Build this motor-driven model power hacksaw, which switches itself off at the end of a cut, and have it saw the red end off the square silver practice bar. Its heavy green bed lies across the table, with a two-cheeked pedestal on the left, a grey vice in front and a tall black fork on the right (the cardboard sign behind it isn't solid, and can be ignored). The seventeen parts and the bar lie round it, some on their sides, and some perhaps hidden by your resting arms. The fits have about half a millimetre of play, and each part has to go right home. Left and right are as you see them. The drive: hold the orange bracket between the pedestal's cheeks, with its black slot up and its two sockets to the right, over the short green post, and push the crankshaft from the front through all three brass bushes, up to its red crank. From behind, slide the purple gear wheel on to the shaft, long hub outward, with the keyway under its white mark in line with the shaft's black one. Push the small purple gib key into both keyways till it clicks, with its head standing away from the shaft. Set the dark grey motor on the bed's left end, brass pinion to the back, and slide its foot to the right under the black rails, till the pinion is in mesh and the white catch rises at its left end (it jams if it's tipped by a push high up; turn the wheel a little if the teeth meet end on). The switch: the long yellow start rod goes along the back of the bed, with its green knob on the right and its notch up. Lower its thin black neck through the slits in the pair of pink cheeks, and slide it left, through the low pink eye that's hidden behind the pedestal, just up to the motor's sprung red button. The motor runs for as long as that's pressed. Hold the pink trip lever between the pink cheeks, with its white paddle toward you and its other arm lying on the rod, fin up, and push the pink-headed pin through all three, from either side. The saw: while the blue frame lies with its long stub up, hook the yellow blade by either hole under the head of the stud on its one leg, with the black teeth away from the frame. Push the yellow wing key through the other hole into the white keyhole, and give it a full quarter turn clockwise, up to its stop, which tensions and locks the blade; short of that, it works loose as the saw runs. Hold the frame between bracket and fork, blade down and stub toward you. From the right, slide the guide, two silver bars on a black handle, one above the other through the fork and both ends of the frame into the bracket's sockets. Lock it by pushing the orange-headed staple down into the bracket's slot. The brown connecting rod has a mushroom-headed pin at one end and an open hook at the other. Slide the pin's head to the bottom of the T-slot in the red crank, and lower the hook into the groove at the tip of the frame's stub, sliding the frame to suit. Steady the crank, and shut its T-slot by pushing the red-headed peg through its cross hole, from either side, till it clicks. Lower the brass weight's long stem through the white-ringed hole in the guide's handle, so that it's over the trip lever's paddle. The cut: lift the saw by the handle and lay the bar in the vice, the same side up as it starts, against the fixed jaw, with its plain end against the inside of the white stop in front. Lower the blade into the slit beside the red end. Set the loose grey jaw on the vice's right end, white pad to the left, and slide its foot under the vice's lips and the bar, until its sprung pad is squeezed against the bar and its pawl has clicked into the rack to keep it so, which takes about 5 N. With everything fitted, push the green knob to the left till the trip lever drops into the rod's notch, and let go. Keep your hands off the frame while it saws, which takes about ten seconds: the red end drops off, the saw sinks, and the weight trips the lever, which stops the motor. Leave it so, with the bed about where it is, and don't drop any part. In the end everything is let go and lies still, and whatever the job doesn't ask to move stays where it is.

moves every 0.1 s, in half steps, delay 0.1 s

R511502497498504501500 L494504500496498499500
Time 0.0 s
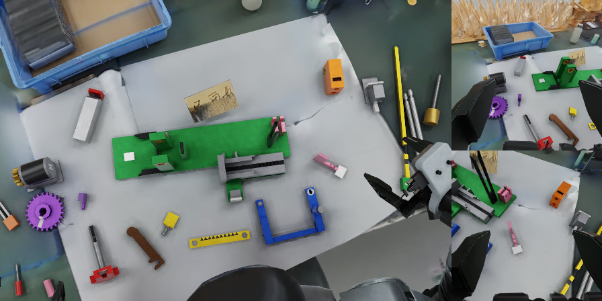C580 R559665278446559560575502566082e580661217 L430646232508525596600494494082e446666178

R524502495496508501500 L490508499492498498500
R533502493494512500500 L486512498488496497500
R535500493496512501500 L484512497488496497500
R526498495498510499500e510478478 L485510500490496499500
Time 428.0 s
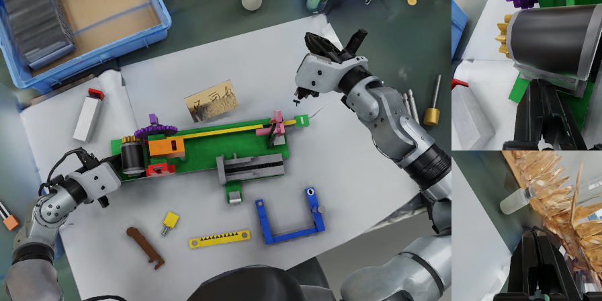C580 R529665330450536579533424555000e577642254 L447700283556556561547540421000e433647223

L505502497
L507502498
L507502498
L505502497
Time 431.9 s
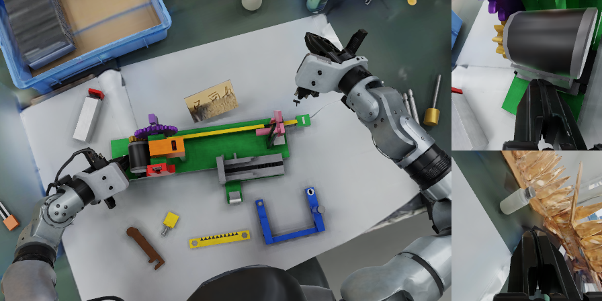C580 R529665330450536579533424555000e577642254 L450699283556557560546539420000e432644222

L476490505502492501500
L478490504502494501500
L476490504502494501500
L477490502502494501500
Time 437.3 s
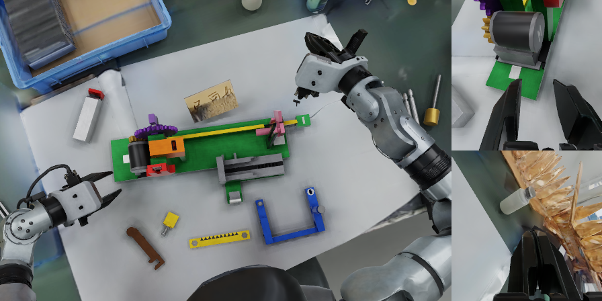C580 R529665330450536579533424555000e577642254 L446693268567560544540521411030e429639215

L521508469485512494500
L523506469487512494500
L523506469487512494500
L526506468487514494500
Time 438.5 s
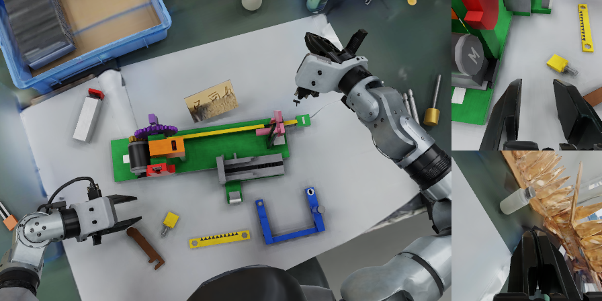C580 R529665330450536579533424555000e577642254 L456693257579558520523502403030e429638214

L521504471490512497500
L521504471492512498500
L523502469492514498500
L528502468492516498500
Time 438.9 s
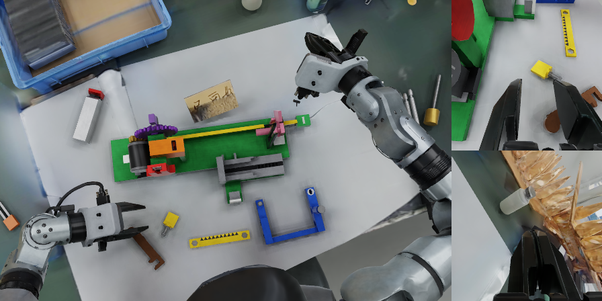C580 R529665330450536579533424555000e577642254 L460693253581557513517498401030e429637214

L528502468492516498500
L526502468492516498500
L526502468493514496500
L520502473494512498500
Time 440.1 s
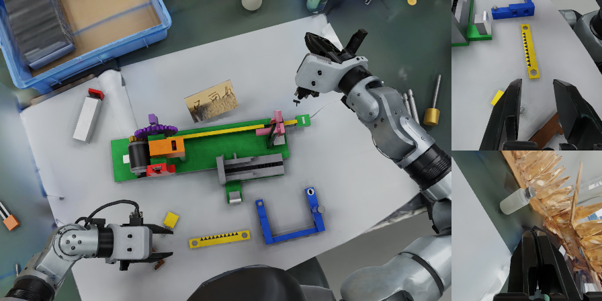C580 R529665330450536579533424555000e577642254 L472691241582557495498495400030e428634211

L525504478500502506500
L528506481503496511500
L535506479504492514500
L535508479504494514500
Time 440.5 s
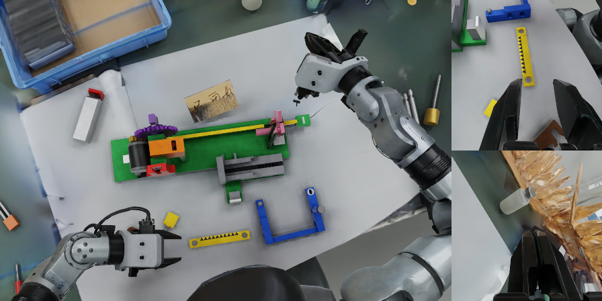C580 R529665330450536579533424555000e577642254 L476691239579561498500497400030e428632208

L526506482502498509500
L520510489500494508500
L518512495499490510500
L520514497499488510500
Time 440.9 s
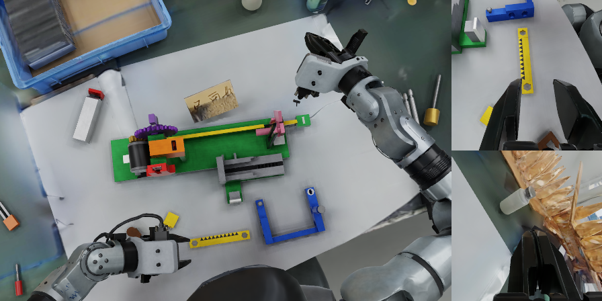C580 R529665330450536579533424555000e577642254 L480692238575566505506500400030e429631206

L520514495499490510500
L516512494498492506500
L516510494
L513510498498500501500
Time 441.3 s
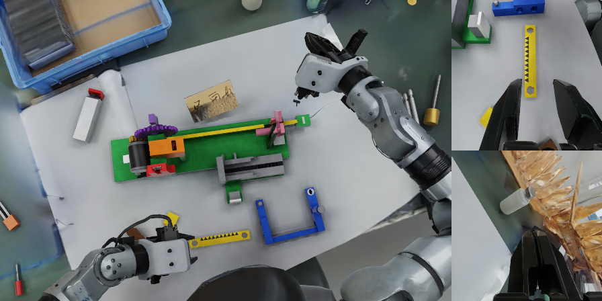C580 R529665330450536579533424555000e577642254 L482694240570570511514502401030e429631207

L514510496498500501500
L514508496
L514506496498500499500
L514506496
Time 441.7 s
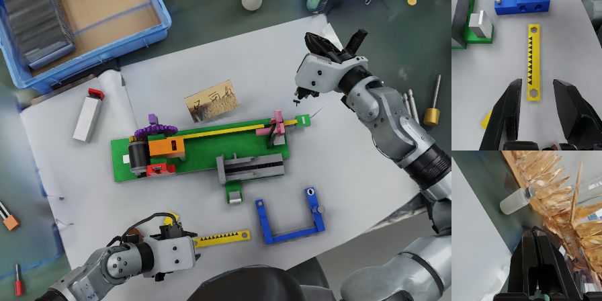C580 R529665330450536579533424555000e577642254 L483695241569571513515503401030e429631209

L514506496496500499500
L514506496
L512506495496500499500
L511506497
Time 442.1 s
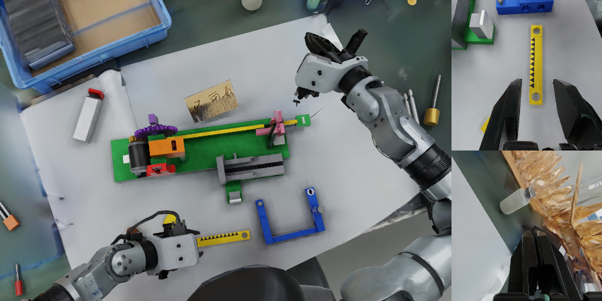C580 R529665330450536579533424555000e577642254 L484696242568572513516503401030e429632210

L511506497498500499500
L511506497
L511506497498498499500
L514506496
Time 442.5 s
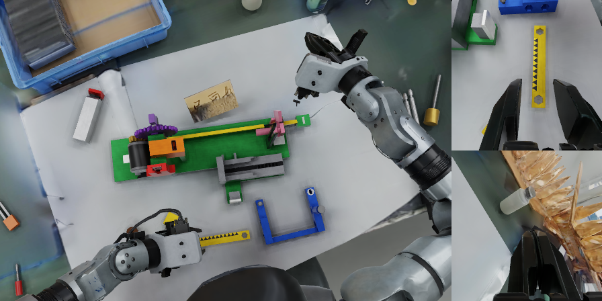C580 R529665330450536579533424555000e577642254 L485697243568572514518503402030e429633212

L512506495
L510504495
L508504494
L506502493
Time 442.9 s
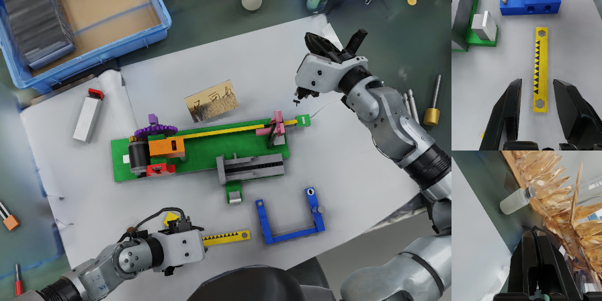C580 R529665330450536579533424555000e577642254 L486698243568572515518503402030e429633213

L507502491
L507502491
L507502491
L507502491
L507502491
L507502491
L504500493
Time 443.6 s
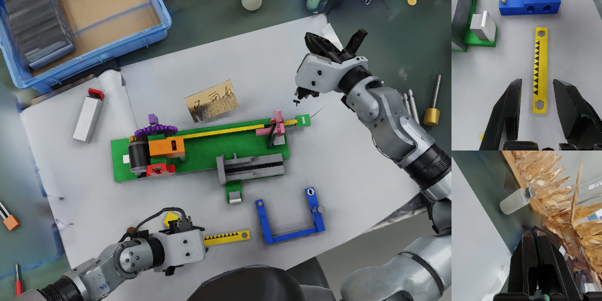C580 R529665330450536579533424555000e577642254 L487698243568572514518503402030e429634214

L504500493
L504500493
L504500495
L504500493
L504500495
L504500495
L504500495
L504500495
L504500495
L503500497
L502500494
L501500496
L503500497
L503500497
L503500497
L503502497
L505504497
L507506498
L506506500
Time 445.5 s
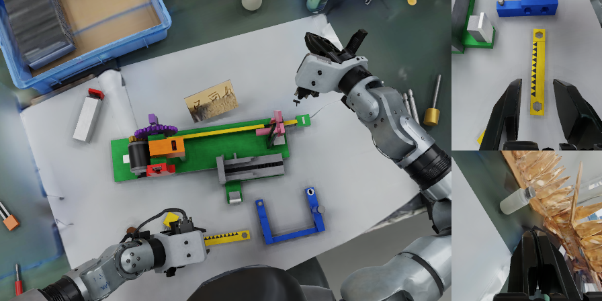C580 R529665330450536579533424555000e577642254 L487698243568572514518502402030e429634214

L504508499498502499500
L506508500
L506506500
L508504502499500498500
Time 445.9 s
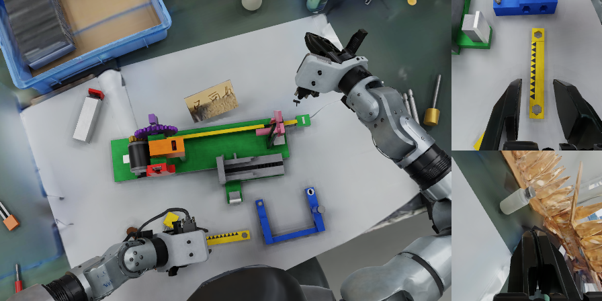C580 R529665330450536579533424555000e577642254 L488699242568572512517501401030e429635216

L508506502
L508506502499500496500
L508504502
L506504502499502498500
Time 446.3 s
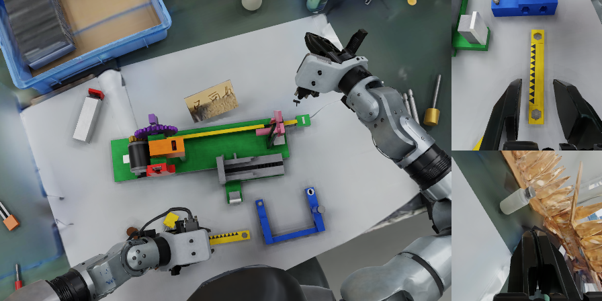C580 R529665330450536579533424555000e577642254 L489700243569571512517500401030e429636217

L508504502
L508504500
L508506500
L506506502
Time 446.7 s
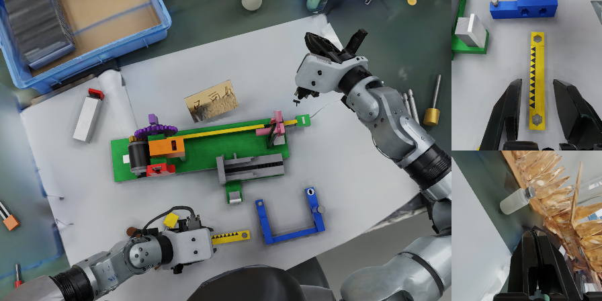C580 R529665330450536579533424555000e577642254 L491701243570571511516499401030e430637218

L506506502
L506506502
L506506502
L506506502
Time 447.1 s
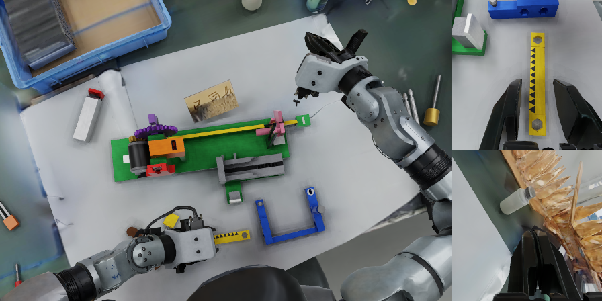C580 R529665330450536579533424555000e577642254 L492702243570571511516499401030e430638220

L506506502
L508506502
L508508502
L506506502
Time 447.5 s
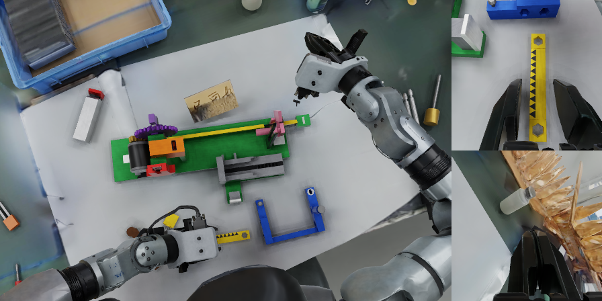C580 R529665330450536579533424555000e577642254 L493703243570571511516499401030e431639221

L504506501
L506506502
L508506500
L506506502
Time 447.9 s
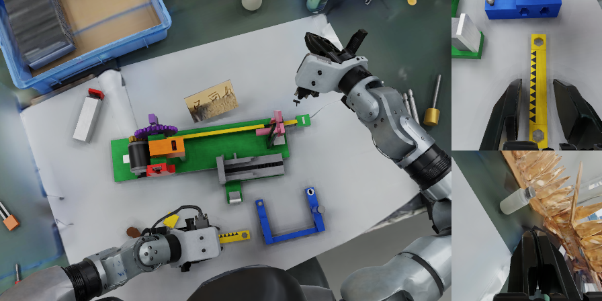C580 R529665330450536579533424555000e577642254 L494704243570571511516499401030e431640222

L504504501
hold
hold
hold
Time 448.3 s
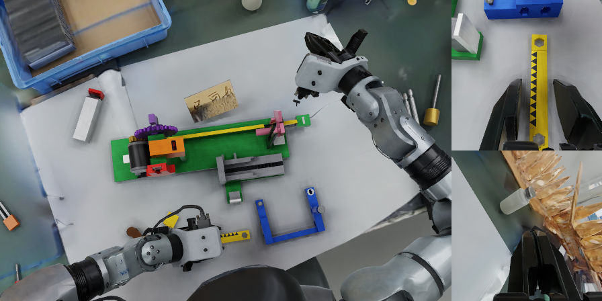C580 R529665330450536579533424555000e577642254 L494705243570571511516499401030e431641222

L502500501501500498469
L500500500501500498469
L500498500501500498484
L500498500500500500485
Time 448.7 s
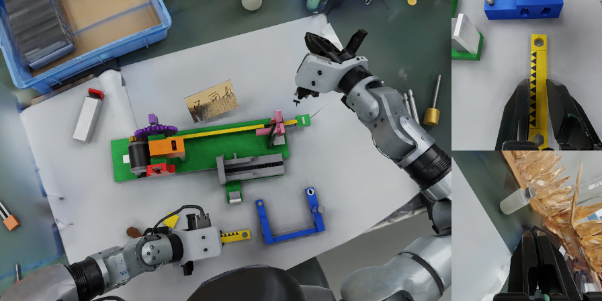C580 R529665330450536579533424555000e577642254 L494705244570570511516499401016e431641222

L500500500500500500485
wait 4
L501484498
L500470500
L509444505
L519428507501500496490
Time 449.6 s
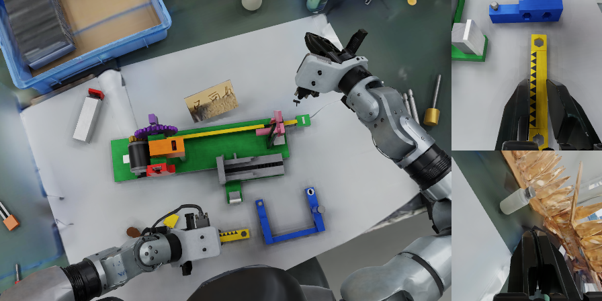C580 R529665330450536579533424555000e577642254 L494702244570571512517500401016e431639222

L526444510500500494490
L529468508500498494490
L528484512500498494490
L526484518502498492490
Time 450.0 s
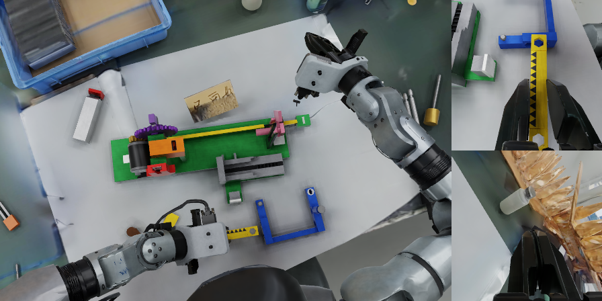C580 R529665330450536579533424555000e577642254 L498694246572569512517499401016e431635223

L527484522502498492490
L526484526504496493490
L519486520504496495490
L519492520504496495490
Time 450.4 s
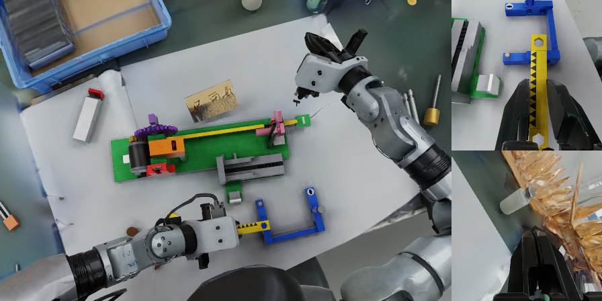C580 R529665330450536579533424555000e577642254 L503691248575565513518499402016e433636227

L522496523504498495490
L526498526504498495490
L526498526502496492490
L526496526502496492490
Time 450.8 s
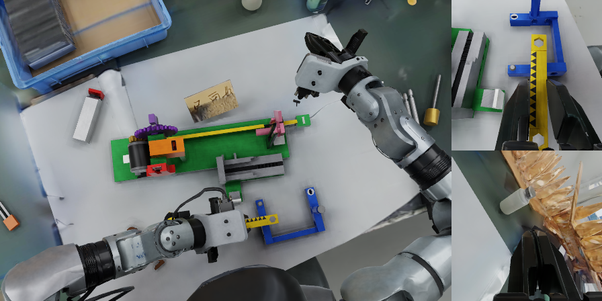C580 R529665330450536579533424555000e577642254 L507692251576563513518499402016e435638230

L528496527504496493490
L522496523504496493490
L522498523504496493490
L522498523504496493490
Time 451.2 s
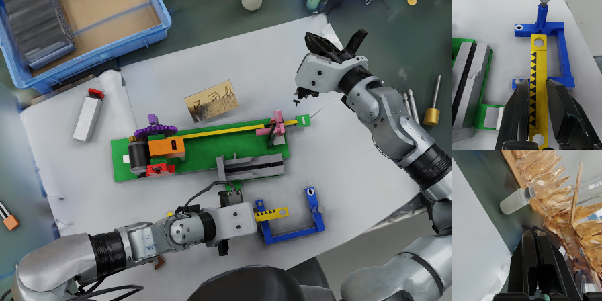C580 R529665330450536579533424555000e577642254 L511692254578560515519499402016e438641234

L524498524504496493490
L521498523504496493490
L519498522504496493490
L517498521504498495490
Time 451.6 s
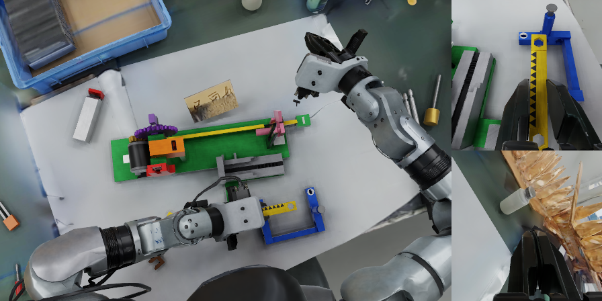C580 R529665330450536579533424555000e577642254 L515693256580558516521499402016e440643236

L517498520504498495490
L515496519504498495490
L511494513
L509494513
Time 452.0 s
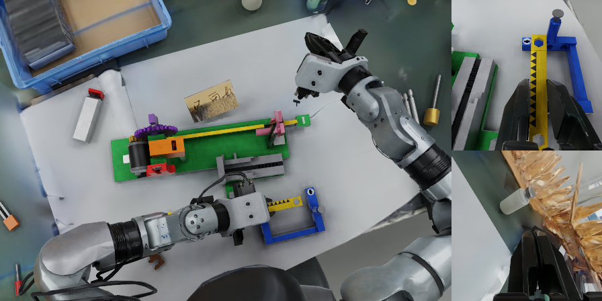C580 R529665330450536579533424555000e577642254 L518694258581556517521499402016e442645238

L511496512
L513496514503498497490
L511496513504498495490
L509496513504498495490
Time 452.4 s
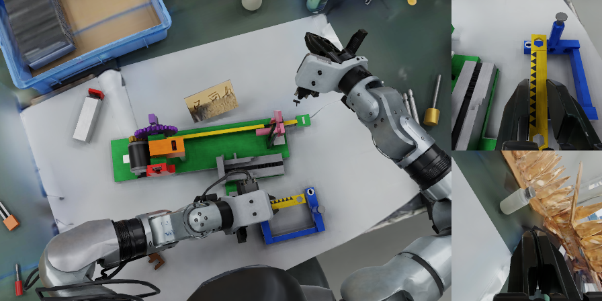C580 R529665330450536579533424555000e577642254 L519694259581555518522499402016e443646239

L509494513
L511494513
L509494511
L509494511503498497490
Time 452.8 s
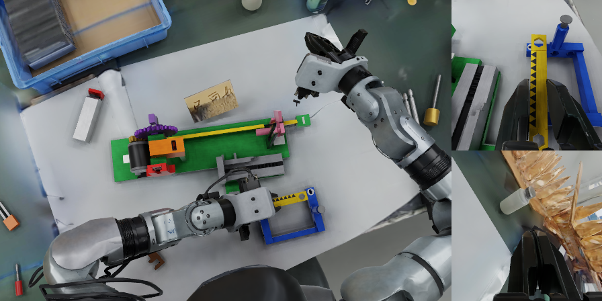C580 R529665330450536579533424555000e577642254 L521695261582554518522499403016e444648239

L509496511
L509496513504498495490
L509494513504498495490
L509494513506500495490
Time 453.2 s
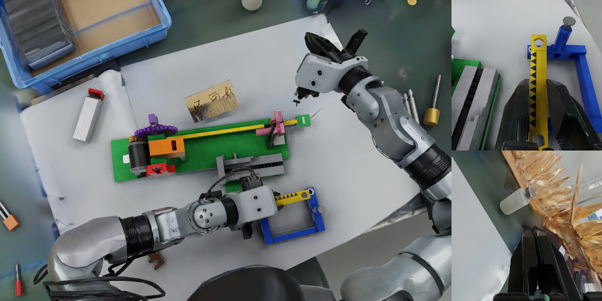C580 R529665330450536579533424555000e577642254 L522696262582553519524498403016e445649240

L511492512505500497490
L509492511
L506492508
L502494509
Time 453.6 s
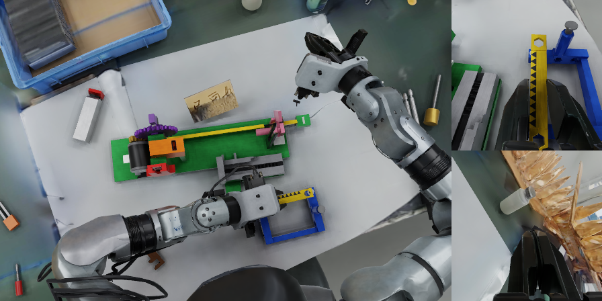C580 R529665330450536579533424555000e577642254 L523696262583552519523499403016e446649240

L502494507
L502494507
L503492505
L502492507
L503492505
L502492507
L502492507
L503492505
L502494507
L503492505
L502492507
L503492505
L503492505
L501492504
L501492504
L503492505
L503492505
L503492505
L503492505
L503494505
L503492505
L501494504
L501494504
L501494504
L501498504503500497490
L501500504
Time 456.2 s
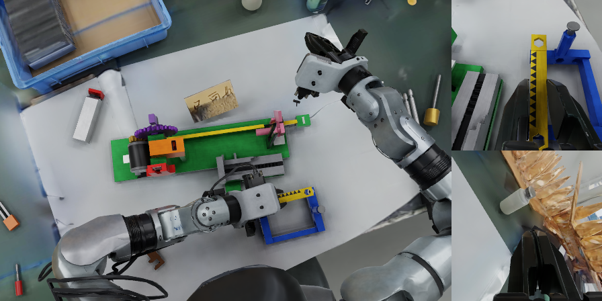C580 R529665330450536579533424555000e577642254 L523696262583552520524499403016e446650240

L500502506
L501502504503500497490
L501504502
L502504501503500497490
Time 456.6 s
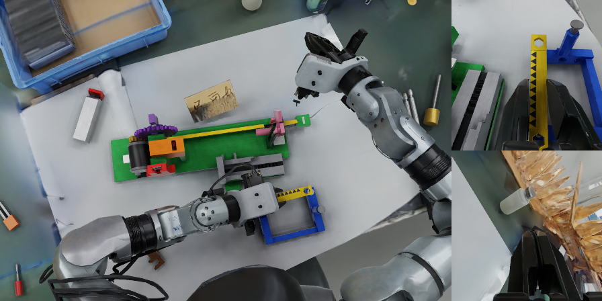C580 R529665330450536579533424555000e577642254 L523696263584550521525499403016e446651240

hold
hold
hold
hold
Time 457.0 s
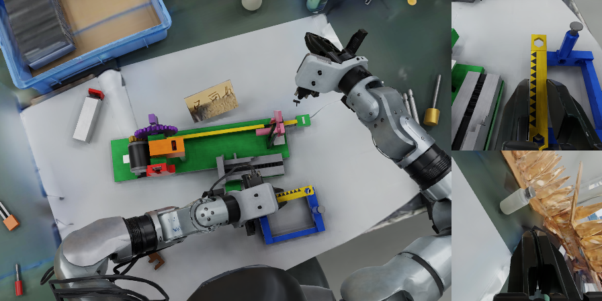C580 R529665330450536579533424555000e577642254 L524696263585549521524500403016e446651239

L500504500
L501506498
L499506498
L498504499
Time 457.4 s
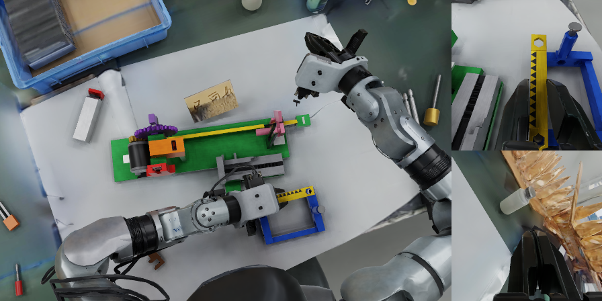C580 R529665330450536579533424555000e577642254 L524696263585549521524500403016e446652239

L496504499
L496504499
L496504499
L496504499
L496504499
L498504499
L498504499
L498504499
L498504499
L498504499
L498504499
L498504499
hold
L500504500501500502490
L502504501
L504504501
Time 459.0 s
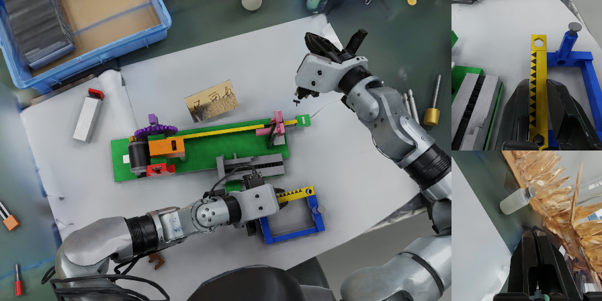C580 R529665330450536579533424555000e577642254 L524697263584550521524500403016e447652239

L509496505
L509498505501500504490
L509500505497500510490
L507502504496498513490
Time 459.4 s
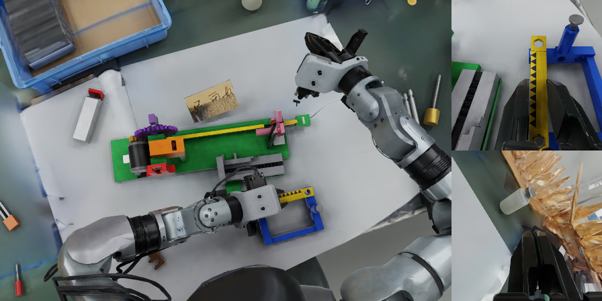C580 R529665330450536579533424555000e577642254 L524699263582553520523501403016e448652240

L507502504496498513490
L505498504498498508490
L505498504498500508490
L507498504498500508490
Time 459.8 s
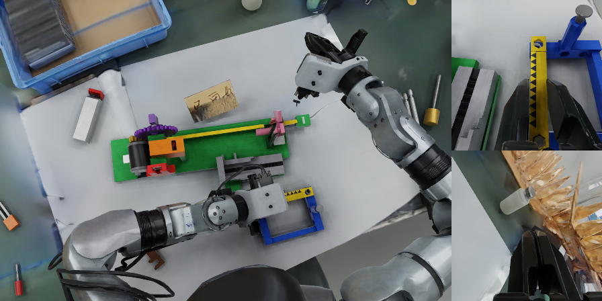C580 R529665330450536579533424555000e577642254 L524700263577561520524501403016e450650243

L508498502498500506490
L507498504498498508490
L507498504497498510490
L505498504498500508490
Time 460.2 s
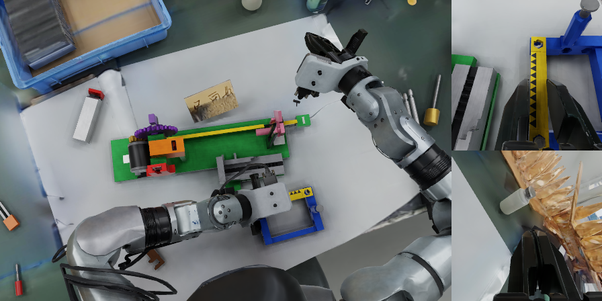C580 R529665330450536579533424555000e577642254 L525701263573565519524501403016e452649244

L505500504498500508490
L505502504497500510490
L503502505497498510490
L501500502498498506490
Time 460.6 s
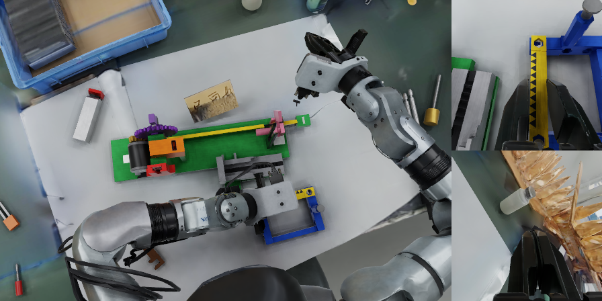C580 R529665330450536579533424555000e577642254 L526701263570569518523501403016e454647246

L503500503
L505500504
L505500504
L503500503
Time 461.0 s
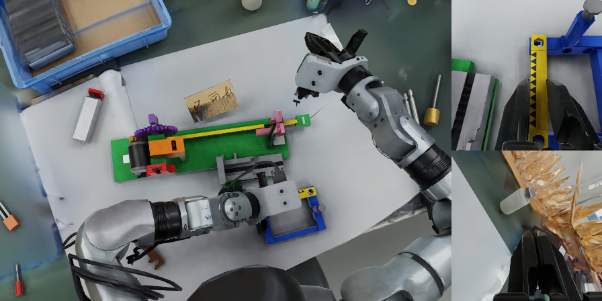C580 R529665330450536579533424555000e577642254 L526701263569570517524501403016e455647246

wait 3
L499500504500496500490
L499498504502494499490
hold
hold
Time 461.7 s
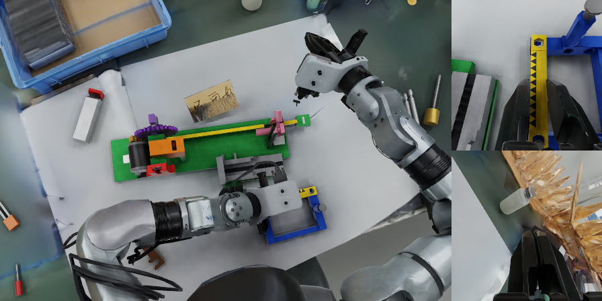C580 R529665330450536579533424555000e577642254 L527701264569570519525501403016e455647246

hold
hold
L499500502500498500514
L498502501500500500510
